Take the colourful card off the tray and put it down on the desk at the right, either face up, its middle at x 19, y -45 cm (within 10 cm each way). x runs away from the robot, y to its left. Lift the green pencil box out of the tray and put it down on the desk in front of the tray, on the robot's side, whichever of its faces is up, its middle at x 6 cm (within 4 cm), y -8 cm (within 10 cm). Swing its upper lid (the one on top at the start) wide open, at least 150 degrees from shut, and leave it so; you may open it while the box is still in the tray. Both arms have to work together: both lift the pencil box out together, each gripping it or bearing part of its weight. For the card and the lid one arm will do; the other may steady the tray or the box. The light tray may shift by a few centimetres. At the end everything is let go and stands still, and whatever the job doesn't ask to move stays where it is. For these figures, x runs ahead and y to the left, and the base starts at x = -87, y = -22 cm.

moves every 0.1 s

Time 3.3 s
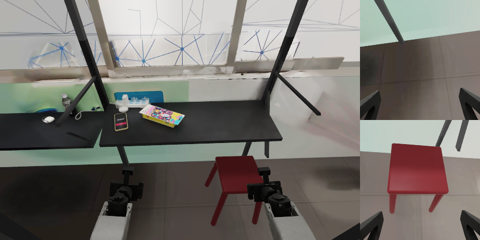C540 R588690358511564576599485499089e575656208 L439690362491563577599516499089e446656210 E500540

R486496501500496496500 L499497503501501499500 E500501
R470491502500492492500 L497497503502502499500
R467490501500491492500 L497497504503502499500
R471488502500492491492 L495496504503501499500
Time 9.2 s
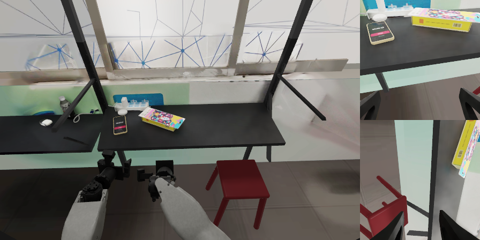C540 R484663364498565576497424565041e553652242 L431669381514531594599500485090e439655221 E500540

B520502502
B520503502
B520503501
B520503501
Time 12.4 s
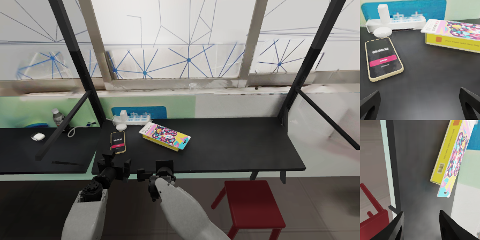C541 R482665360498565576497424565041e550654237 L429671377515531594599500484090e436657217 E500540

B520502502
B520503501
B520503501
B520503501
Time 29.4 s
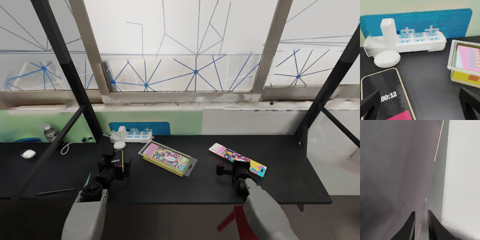C541 R568676381513548587506413548016e588649227 L431664377514531594599500485090e440650218 E500540

R500504498491500501507
R498505487495500501500
R495504478
R495499475497500502500e511501481
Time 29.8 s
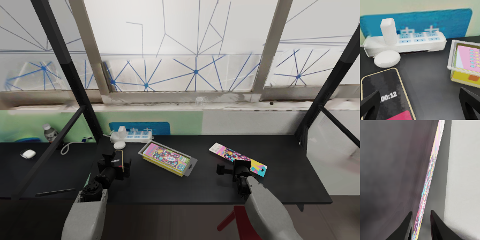C541 R567675377512553584507415553020e590649227 L431664377514531594599500485090e440650218 E500540

R496496475495500503500e513500485
R499476485494500506500
R501460492492500509500
R501469498496500506500
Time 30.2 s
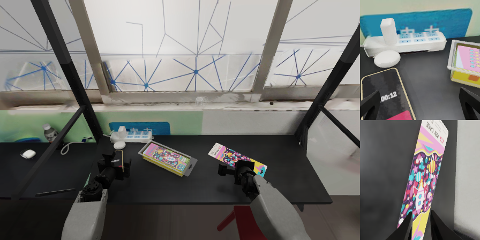C541 R566667371507562578514422561020e594648225 L431664377514531594599500485090e440650218 E500540

R501485503
R500503499
R498509495
R498507496
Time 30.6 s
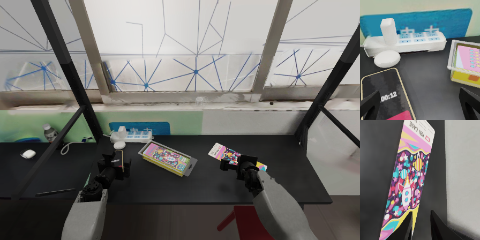C541 R567663372507561579514421560020e595648226 L431664377514531594599500485090e440650218 E500540

R498505497
R499504498
R499502499
hold
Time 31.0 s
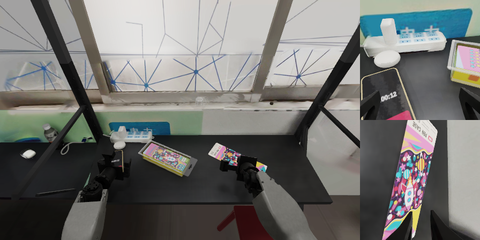C541 R567664371507562578514422560020e594648226 L431664377514531594599500485090e440650218 E500540

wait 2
R485499503496500503500 L508502499500502500500
R471498507493500507500 L515503498500505500500
R463492513494500509500 L518504497499506500500
R464485516495500509500 L516505497499505501500
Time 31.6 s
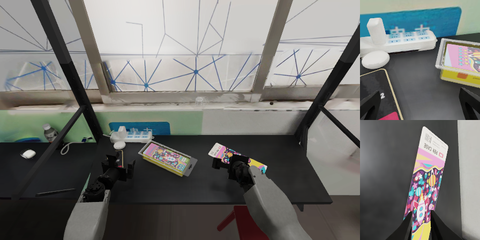C541 R557666372501570571521430568020e589648231 L437665377520531593598500479090e439650217 E500540

R465487515494500509500 L515505497499505501500
R468490514494500508500 L516505497499505501500
R466491513493500508500 L516505497499505501500
R464491513493500509500 L517505497499506501500
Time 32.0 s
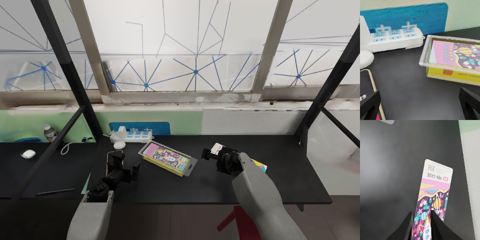C541 R544664376492577563529441576020e580647241 L443667376526533591596500472090e438650217 E500540

R466489513494500509500 L516505497499506500500
R466489513494500509500 L515505498500505501500
R465490513493501509500 L515505498500505501500
R466490513494501508500e469492522 L517504497499506501500
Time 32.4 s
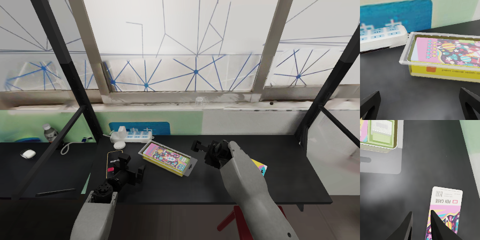C541 R530662380483582554536454581020e571644249 L450669374533534588594500465090e437649217 E500540

R465489513494500508500e468490521 L516504498499505501500
R463491513493500509500 L515504498499505501500
R466492512493500508500 L515503499499505500500
R467492513494500508500 L515503500500504500500
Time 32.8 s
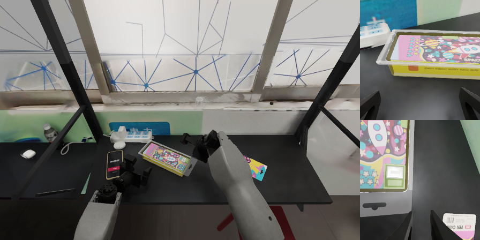C541 R516661383473585545541467585020e560640257 L457671373539535585591499458090e437649217 E500540

R465494513494500509500 L514503501500504501500
R471496511494500507500 L513503501500504501500
R468498510494500507500 L512503502
R467500512494500508500 L511503503500502501500
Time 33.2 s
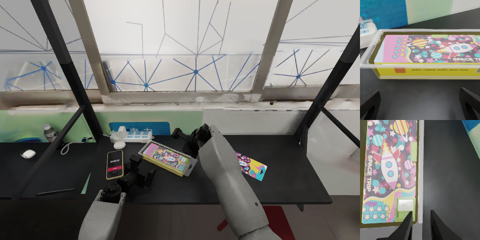C541 R504662386464586537544481588020e551636263 L462672373543536583589500454090e437649218 E500540

R474500510496501506500e492488517 L510503502
R473501509496500505500e495488516 L510502504
R479504510496500504500 L509502504
R485505513496501504500 L510502504
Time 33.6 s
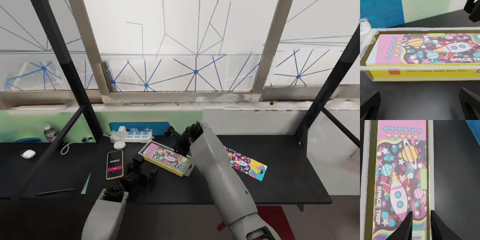C541 R494664389458585531546491588020e547631268 L465674374543537582588500453090e438649220 E500540

R487500506498500503500 L508501503
R486498505499500503500 L506501503
R487499505499500503500e502494510 L505500503
R488500506499500503500e505493512 L505500503
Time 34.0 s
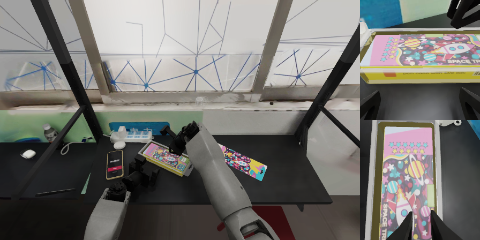C541 R486665390452584528546497589020e544628271 L466674375543536582588500453090e439649220 E500540

R495500507499500501500 L506500502
R501500509 L505501502
R497500506499500501500 L505501502
R494499505 L505500502
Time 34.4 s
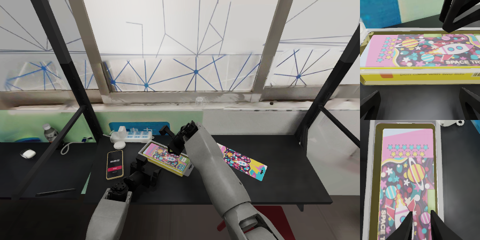C541 R486667391452584526546499589020e544627273 L467675375543536582588500453090e439649221 E500540

R493498505500500501500e504495508 L505499503
R494497505e507496508 L504500502
R500497504 L503500502
R507498506 L503500501
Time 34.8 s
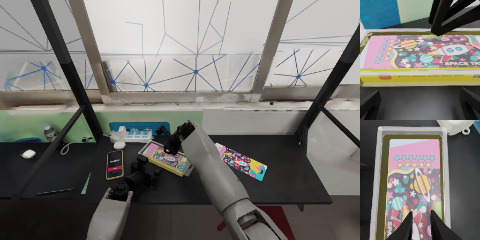C541 R482667391451583525545500589020e545626275 L468675375543536582588500453090e440649221 E500540

R507499505 L502500501
R504498504 L503499501
R502497503 L503499501
R502497503 L502499501
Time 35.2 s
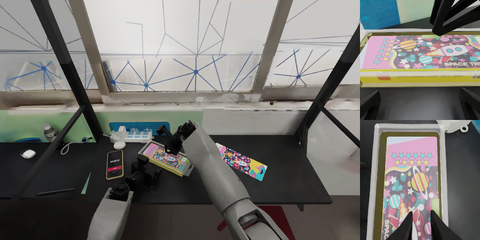C541 R483667392451583525546500589020e545626275 L468675375543536582588500453090e440650221 E500540

R502498503
R502499502
R501499501
hold
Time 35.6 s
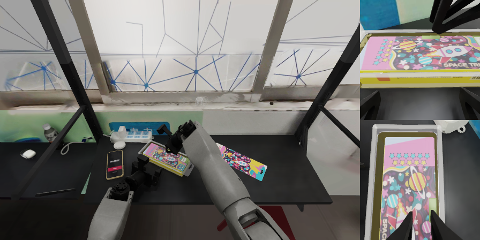C541 R483666392451583526546499589020e545625275 L469675376543536583588500453090e440650222 E500540

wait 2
R500504500499500501500 L502500504
R500507501 L504500508
R499508501 L506499511
R498508500 L506499511
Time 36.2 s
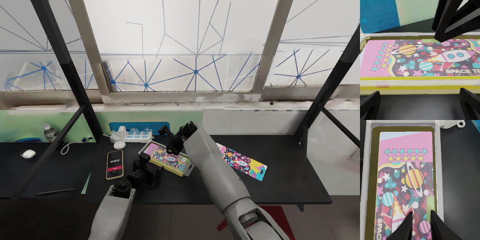C541 R484669393451583526547500589020e546625276 L470675378543536583588500453090e441649224 E500540

R498504500e508500503 L503500507
R498505499e510500504 L502500504
R501506500 L502500503
R505506503 L502500504
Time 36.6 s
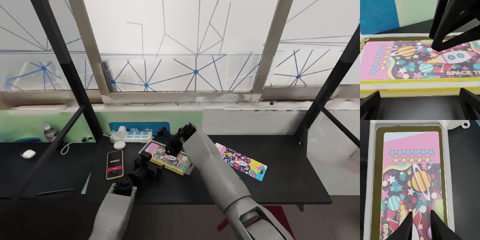C541 R483671392451583525546500589020e547625276 L471675380543536583588500453090e442649226 E500540

R502507501 L502500502
R499507500
R499507500
R499506500e507499503
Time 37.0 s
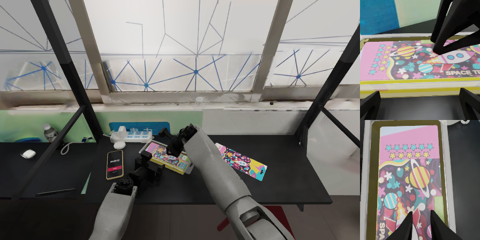C541 R483672393450583526546500589021e548625277 L471675381543536583588500453090e442649226 E500540

R500506499e508500503
R502505498
R503504499
R503504499
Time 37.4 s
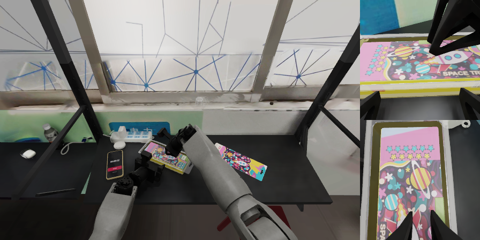C541 R482672393450583526546500589021e549625277 L471675381543536583588500453090e442649226 E500540

R502504499
R502503499
R502503499
R502503499
R502503499
R502502499
R502502500
R502503500
R501502499
R500502499
R501502500
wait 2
R498501495
R495500492
R493497490
R490495488
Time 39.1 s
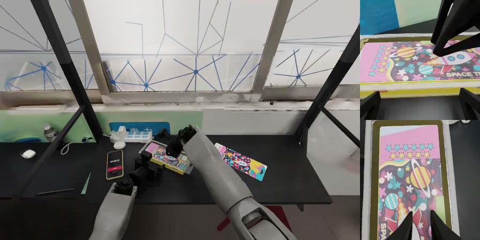C541 R483672391452583527547499588021e550626276 L471675381543536583588500453090e442649226 E500540

R491485493
R493476498e509497506
R499476513502498502500e509489515
R506479525503498501500
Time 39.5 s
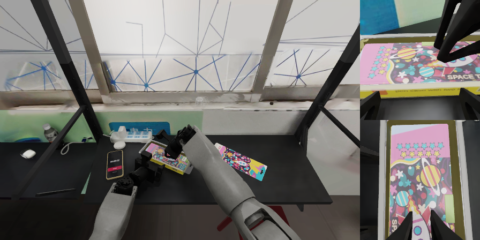C541 R483671390452585524546501589021e552626277 L471675381543536583588500453090e442649226 E500540

R505480525503500502500
R500483519502499502500
R497488514502498502500
R497490513
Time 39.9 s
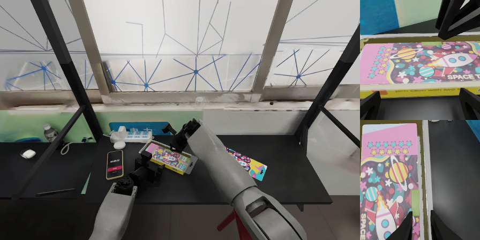C541 R489670397453585525547500588021e553621282 L471675381543536583588500453090e442649226 E500540

R495487512502499503500
R494486512502499503500
R491486508502499502500e502491509
R490489506502499502500e503492508
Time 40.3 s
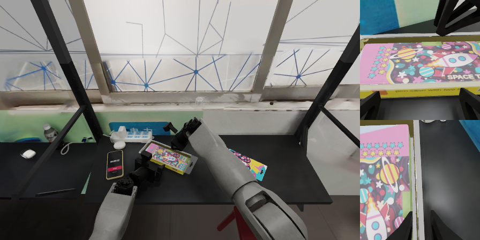C541 R489670399452584525547500588021e554619284 L471675381543536583588500453090e442649226 E500540

R493492506
R496494508
R495494507
R492491505501498502500
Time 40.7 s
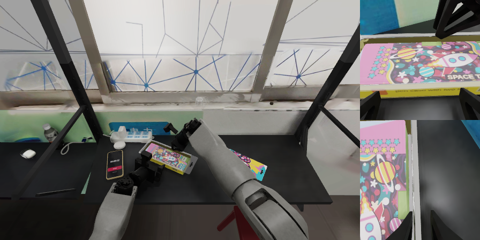C541 R490672400453585525547500588021e554618285 L471675381543536583588500453090e442649226 E500540

R490488504502498503500
R489485504502499503500
R489487503502499502500
R489488503502499502500
R490488502502499502500
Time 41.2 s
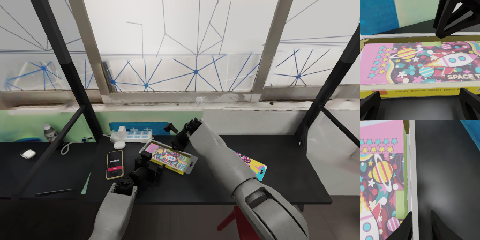C541 R490672401453584525547500588021e554618286 L471675381543536583588500453090e442649226 E500540

R492490502
R494493502
R497497501
hold
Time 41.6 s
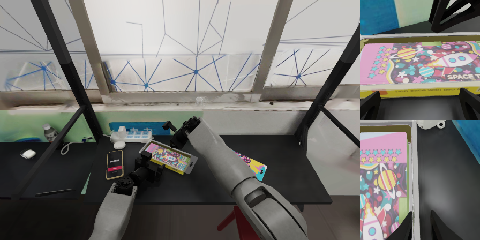C541 R488669402451584526546500589021e553617286 L471675381543536583588500453090e442649226 E500540

hold
hold
R499502500500498500500
R496502499500497500500
R498506500
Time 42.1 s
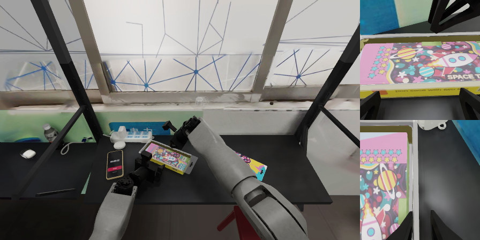C541 R488670402451583525544499590021e553617286 L471675381543536583588500453090e442649226 E500540

R498509500
R498513499
R499512499
R499508499e503497504
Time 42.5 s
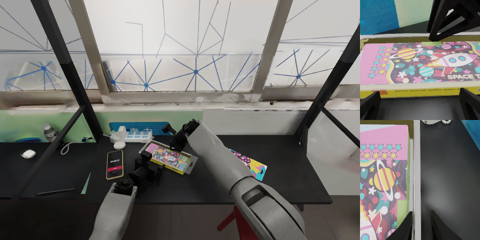C541 R487674401450583525544499590021e552616287 L471675381543536583588500453090e442649226 E500540

R498504497e506499502
R499501496
R501502497
R500503495
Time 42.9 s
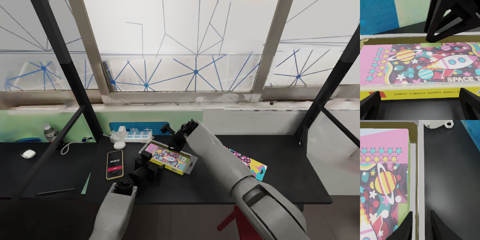C541 R486673401450583525544499590021e553616287 L471675381543536583588500453090e442649226 E500540

R498504492
R498504492
R499505493
R499505494e505501500
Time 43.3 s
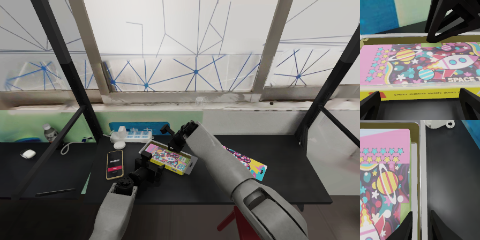C541 R485673400451583527544498590021e554618286 L471675380543536582588500453090e442649226 E500540

R500505495e504500501
R500504496
R501504497
R501503497
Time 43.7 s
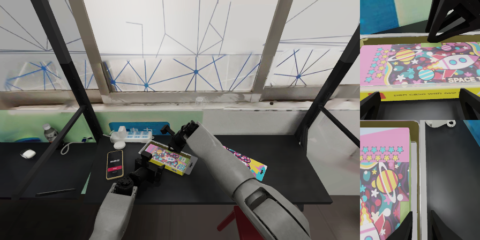C541 R486673400450583526544498590021e555618286 L471675380543537582588500453090e442649226 E500540

R500503498
R500503498
R500503498
R500502498
R500502498
R500502498
R500502498
R500502498
R500502498
R499502498
R499502499
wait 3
R499498498
R499494497
R498489495
R496485496
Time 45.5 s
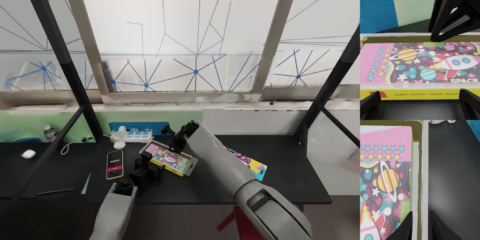C541 R487672398452584526545498589021e557619285 L471675380544537582588501453090e442649226 E500540

R495489497
R494492499
R493495499
R493495499
R494495499
R494496499
R495496499
R495497499
R495497499
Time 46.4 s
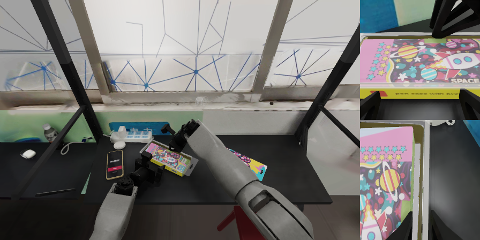C541 R487671398452584526545498589021e558619285 L471675380543537582588501453090e442649226 E500540

R494490497
R493483495
R491479492
R491480490
